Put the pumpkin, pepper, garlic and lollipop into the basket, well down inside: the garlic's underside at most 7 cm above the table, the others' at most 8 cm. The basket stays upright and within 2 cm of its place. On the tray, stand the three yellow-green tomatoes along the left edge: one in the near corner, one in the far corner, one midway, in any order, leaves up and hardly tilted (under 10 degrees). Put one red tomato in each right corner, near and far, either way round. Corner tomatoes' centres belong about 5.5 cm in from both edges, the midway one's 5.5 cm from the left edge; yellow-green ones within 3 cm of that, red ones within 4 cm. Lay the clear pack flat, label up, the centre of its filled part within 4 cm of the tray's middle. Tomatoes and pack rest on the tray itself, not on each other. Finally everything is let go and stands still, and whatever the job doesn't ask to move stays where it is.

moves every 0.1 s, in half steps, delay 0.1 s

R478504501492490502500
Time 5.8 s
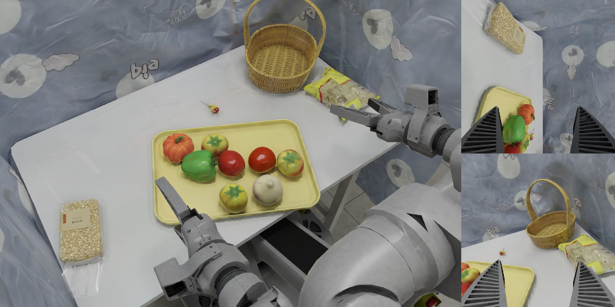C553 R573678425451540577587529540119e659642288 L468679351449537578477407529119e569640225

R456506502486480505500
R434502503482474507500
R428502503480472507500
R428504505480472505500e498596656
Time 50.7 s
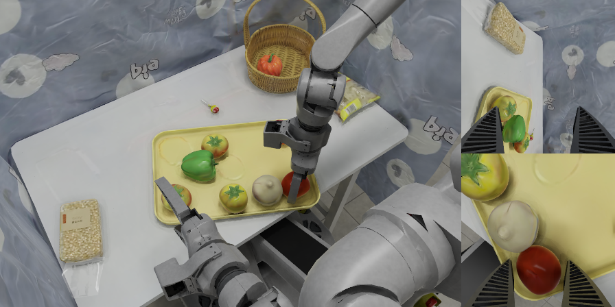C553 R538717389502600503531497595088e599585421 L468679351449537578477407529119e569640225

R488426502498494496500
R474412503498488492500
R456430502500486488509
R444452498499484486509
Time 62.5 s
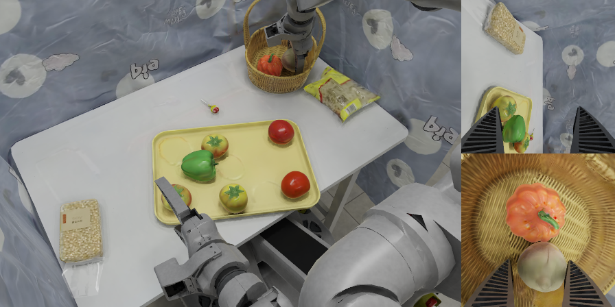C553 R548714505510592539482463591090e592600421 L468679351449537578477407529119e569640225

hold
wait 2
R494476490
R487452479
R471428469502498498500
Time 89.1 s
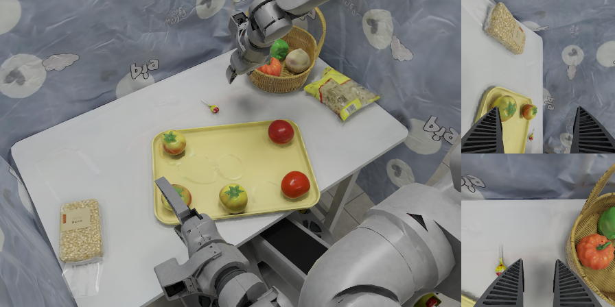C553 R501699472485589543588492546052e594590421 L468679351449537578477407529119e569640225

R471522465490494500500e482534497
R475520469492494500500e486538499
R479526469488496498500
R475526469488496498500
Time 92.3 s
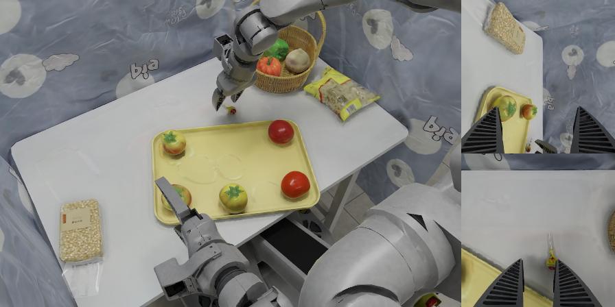C553 R493709456483594528585500553052e589602420 L468679351449537578477407529119e569640225

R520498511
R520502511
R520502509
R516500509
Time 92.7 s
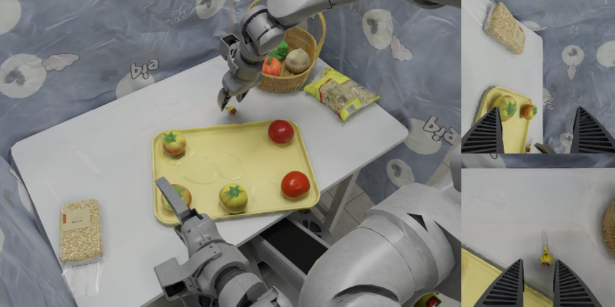C553 R497709456483594528585499553052e592601421 L468679351449537578477407529119e569640225

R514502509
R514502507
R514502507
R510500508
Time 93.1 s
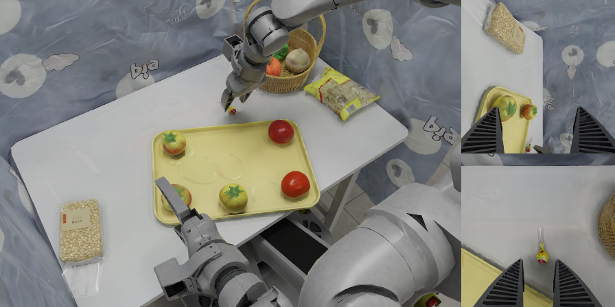C553 R499710456483594529585499553052e594600421 L468679351449537578477407529119e569640225

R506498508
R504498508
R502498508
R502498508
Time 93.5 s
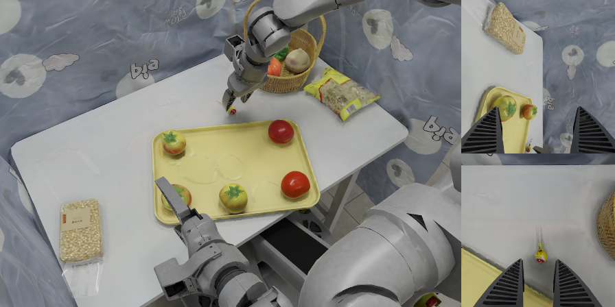C553 R500710456483594529585499553052e595600422 L468679351449537578477407529119e569640225

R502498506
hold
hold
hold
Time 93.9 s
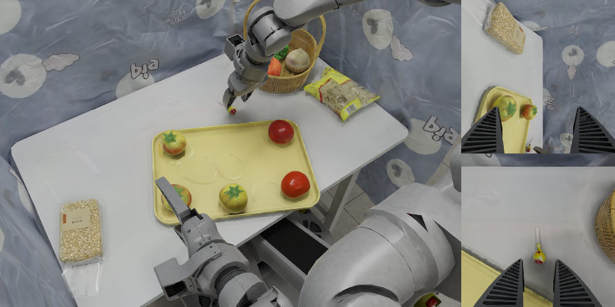C553 R500710457483594529585499553052e595600422 L468679351449537578477407529119e569640225

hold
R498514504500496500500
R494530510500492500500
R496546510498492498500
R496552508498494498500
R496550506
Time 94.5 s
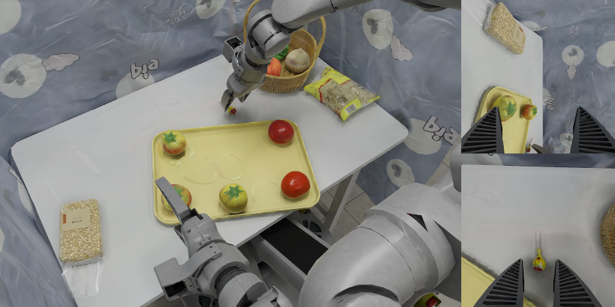C553 R498715460481594529583499556052e593603421 L468679351449537578477407529119e569640225

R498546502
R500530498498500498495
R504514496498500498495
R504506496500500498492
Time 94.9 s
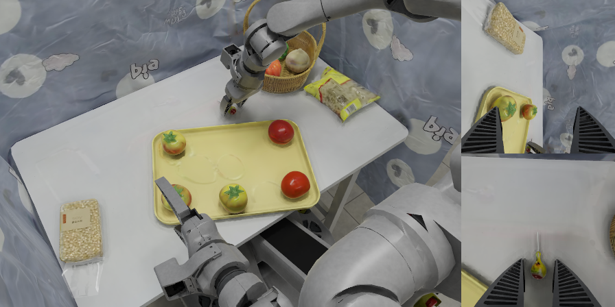C553 R497721461481594529582499557048e591607420 L468679351449537578477407529119e569640225

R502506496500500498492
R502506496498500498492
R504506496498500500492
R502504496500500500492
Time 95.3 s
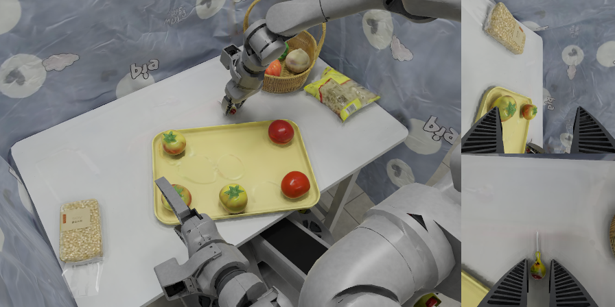C553 R497721461482594529582499557035e590608420 L468679351449537578477407529119e569640225

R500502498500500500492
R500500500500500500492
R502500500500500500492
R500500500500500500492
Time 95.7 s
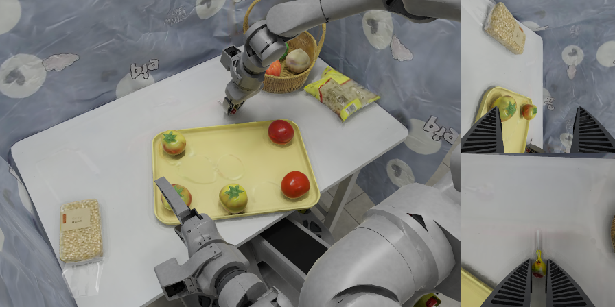C553 R497721461482594528582499557024e590608420 L468679351449537578477407529119e569640225

R500500500500500500495
R500500500500500500495
R500478500500500500506
R500456500
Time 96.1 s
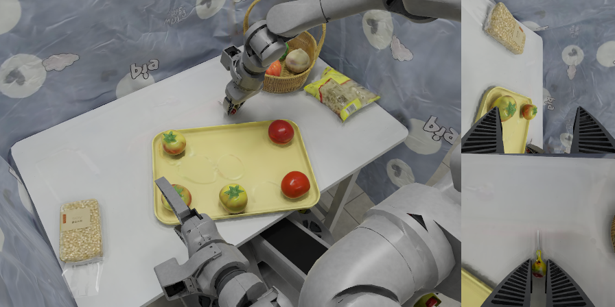C553 R498721461482594528582499557024e591607420 L468679351449537578477407529119e569640225

R504422504502502500500
R508398508502504498500e522458507
R519406515502506498500e526462507
R535428519502508498500
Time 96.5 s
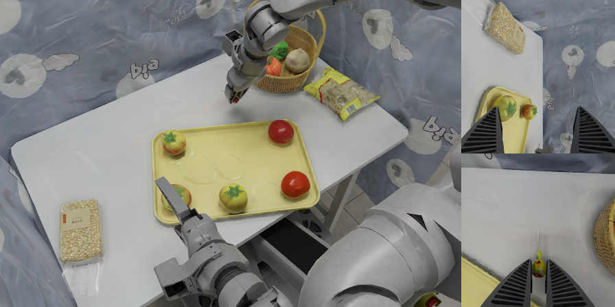C553 R500707461484594529583497555024e594601421 L468679351449537578477407529119e569640225

R522458511502506500500
R504480508
R498494502
R498494502
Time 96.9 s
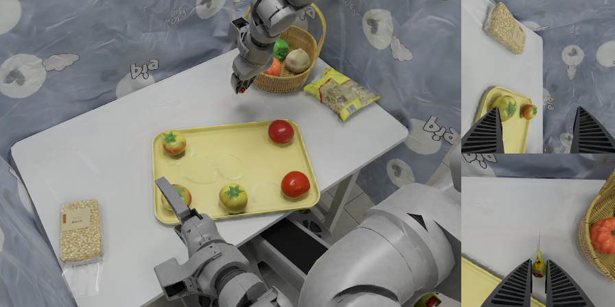C553 R504701463486594530585496553024e597597422 L468679351449537578477407529119e569640225

R498494502
R498494502
R498496502
hold
hold
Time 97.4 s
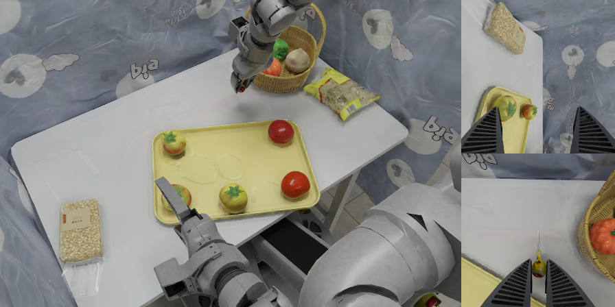C553 R504700463486594531585496552024e598597422 L468679351449537578477407529119e569640225

hold
R516488507502502498500
R533476515502504496500
R549474520502506496500
R557476524502506496500
R561480526502508498500
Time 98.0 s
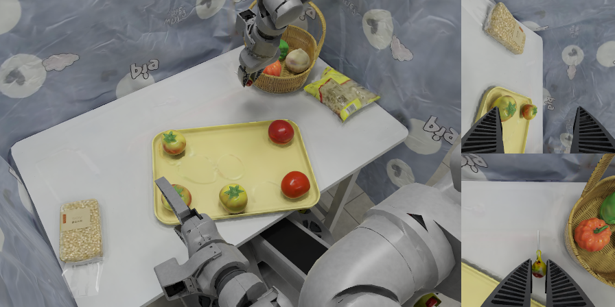C553 R510696466489594532587493549024e602594423 L468679351449537578477407529119e569640225

R563484525502508498500
R563488527502508496500e536472499
R561488532504508496500e530470497
R549484534504506498500
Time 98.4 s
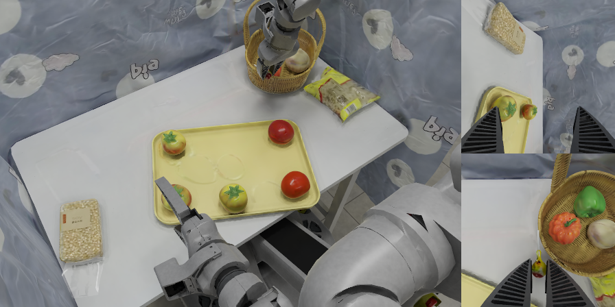C553 R524694472494594534589490544024e610590423 L468679351449537578477407529119e569640225

R551490534502506498500
R554498540502506496500
R554502544502508496500
R546510550502508496500
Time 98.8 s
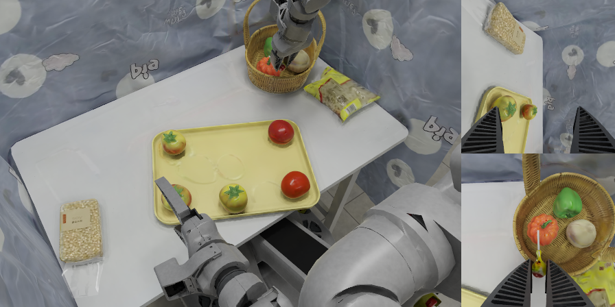C553 R534692479498593536591487539024e614588423 L468679351449537578477407529119e569640225

R540516554502508496500e496500500
R534534549502506496500e486508501
R524540543502506496500
R519550529502504496500
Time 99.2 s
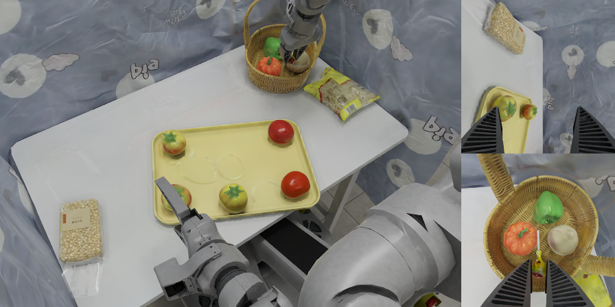C553 R542696490502593538593485533024e614589423 L468679351449537578477407529119e569640225

R515554515500502496500
R508548508
R506530506
R504526502500502498500
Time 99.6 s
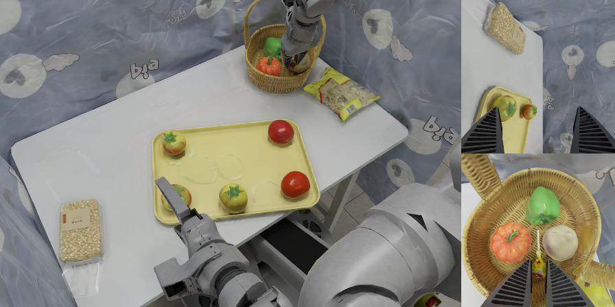C553 R544704493504592538593483532024e611594423 L468679351449537578477407529119e569640225

R502526500
R502528498
R504524498
R502520500
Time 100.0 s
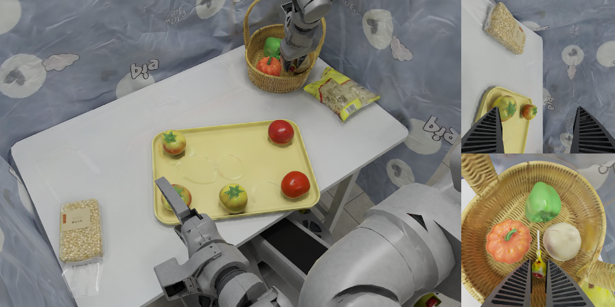C553 R544708493505592538594483531024e610596423 L468679351449537578477407529119e569640225

R502518500
R502518500
R502518500
R504518500
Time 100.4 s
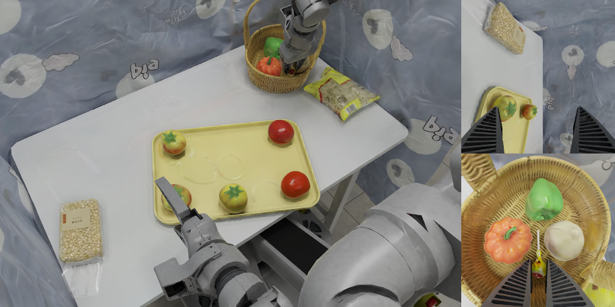C553 R544710493505592538594483531024e610598423 L468679351449537578477407529119e569640225

R504514500500498500514
R502508500500498500514
R502506498500500500510
R502506498
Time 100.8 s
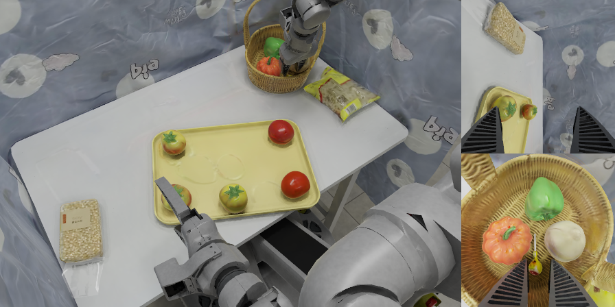C553 R544711494504592539594483531036e610598424 L468679351449537578477407529119e569640225

R502506498
R504506498
R504506498
R502504498
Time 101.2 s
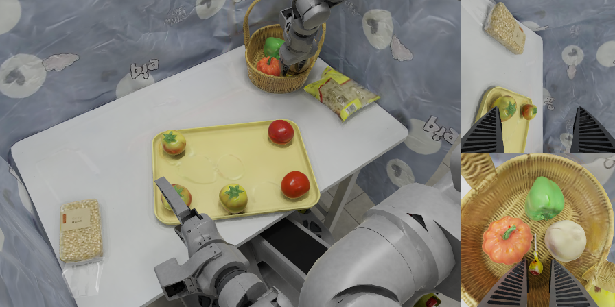C553 R544711494504592539594483531037e610598424 L468679351449537578477407529119e569640225

hold
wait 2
R500478496 L499508520492504510500
R500456492 L496516540483506519500
R495434486496490504500 L494518556481510523500e432566505
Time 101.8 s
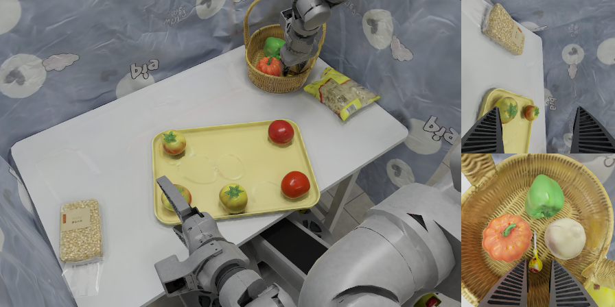C553 R545710493505592538593482531037e611597423 L468680353448538577482408533119e567643226

R493424478494480508500 L490516560481512525500e410572500
R495442486496486506500 L492510542487510517500
R495454482494482508500 L490508546487510517500
R491454472490472510500 L486518557479514523500
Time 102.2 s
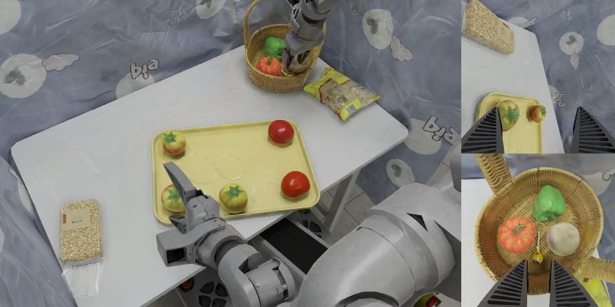C553 R544699489497594535590487541037e617590423 L466684362448540575497411546119e554655228

R495450468488470512500 L487520573479518525500e410572544
R495450466488470510500 L483518573479518525500e404566548
R492452462486468511500 L479518571479520523500
R488452460486468511500 L477516571481522519500
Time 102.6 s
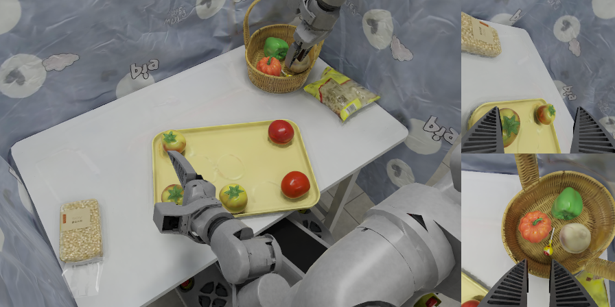C553 R543692481484595525579498561037e624587421 L464689375450545574516421559119e539667237

R490454462486470511500 L471516567483522517500
R490456460486470511500e510502498 L471516567483524517500
R490456460486472509500e504502500 L467516565483524515500
R494464456484472507500 L465514563482526513500e415520577
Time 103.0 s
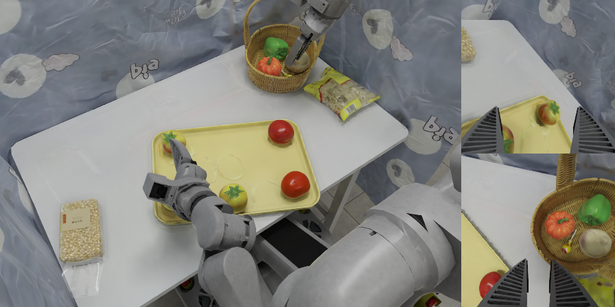C553 R540683473472596511562509578037e627585421 L459694388457550576534432564119e520675249

R494466454484470505500 L460514562480526509500e411512582
R492464454484470505500 L461514564480528507500
R486458453488478504500 L450510560480530507500
R486456451492486504500 L446512554480530505500
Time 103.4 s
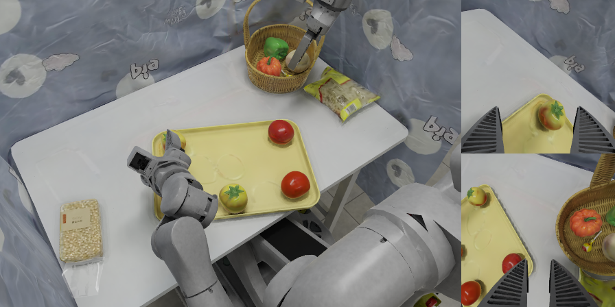C553 R539678463469595493544521587037e626584421 L453699400470559575550443565119e501676264

R491470470496492502500 L444508548478530505500
R496484492e500478496 L444508544476530505500
R498492502e498478496 L444504540476530507500
R490486506 L441502534476530507500e376390563
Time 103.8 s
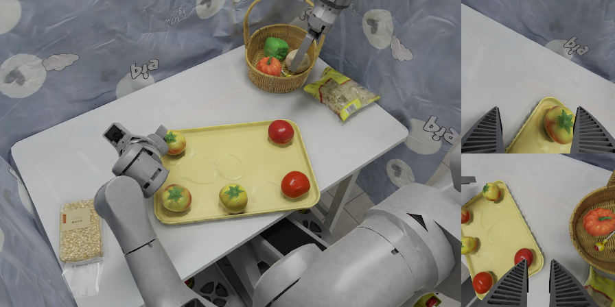C553 R539675457469594488540524589037e625582420 L443704409485571569565454561119e478665279

R490486504 L445496528476530507500e384374559
R496492502 L424492513476526509500
R496494500 L432486507476526509500
R496494500 L440486500476526509500
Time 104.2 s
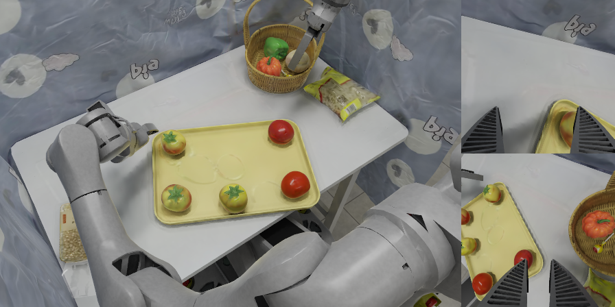C553 R538674458468594489540524589037e625580420 L435707414497582557579467552119e458643293

Re500484496 L443480488476526509500e446342560
Re500482496 L429470473476524509500
R498496504 L416456461478518511500
L434450455478516509500
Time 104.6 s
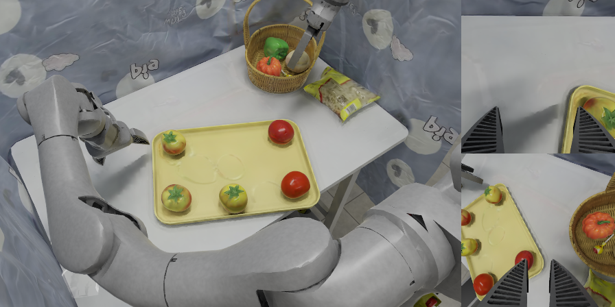C553 R537673458468594489540524589037e625578419 L427710409503592539590480540119e450617306

L446450450482512507500
L456452450486508505500
L466462443486506503500
L470466441486504503500
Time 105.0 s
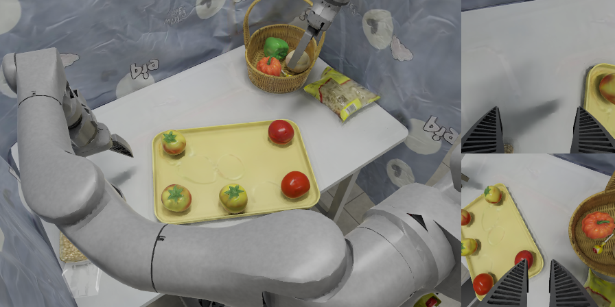C553 R538673458468594489540524589037e625578419 L419704395504597523594489533119e450597313

L472466441486502503500
L478468441486502501500
Re500486496 L482470441486504501500
Re500486496 L478474439486504501500
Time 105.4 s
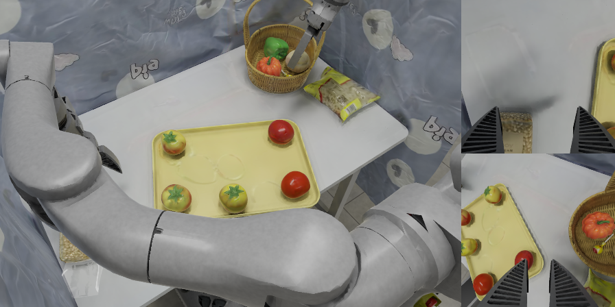C553 R538673458468594489540524589037e625578419 L415701383504599512594492532119e451589314

R496494502 L480480439486504501500
L482484439486504501500
L489488466492502500500
L491494472494502500500
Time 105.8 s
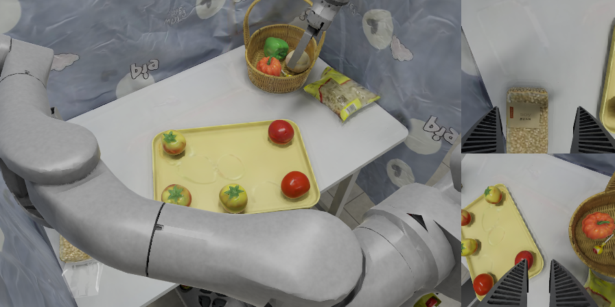C553 R537673458468594489540524589037e624576419 L411699371504600502595496530119e452584315

L490502458490504500500e508478510
L490502460490504500500e510476512
L492488494
L496500496
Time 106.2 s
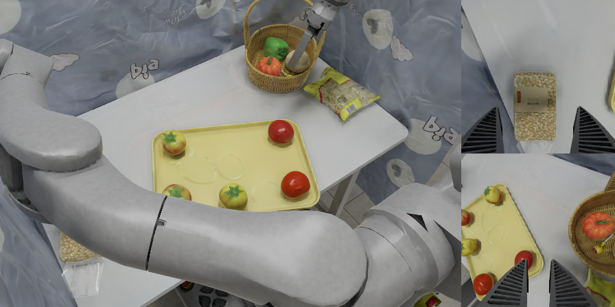C553 R538673458468594489540524589037e624576419 L410699363504600496596498528119e454581317

L496512488498500500500
L498514488e509494516
L500514488496502500500e511492518
L490498504
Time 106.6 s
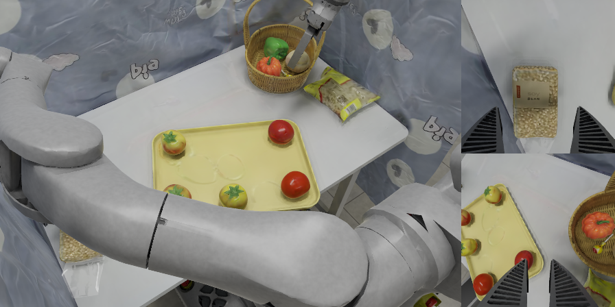C553 R538673458468594489540524589037e624576419 L410703360505600493596497529119e454581317

L496502500
L496506494
L494508492e509494514
Re500490496 L496508492498502502500e511492520
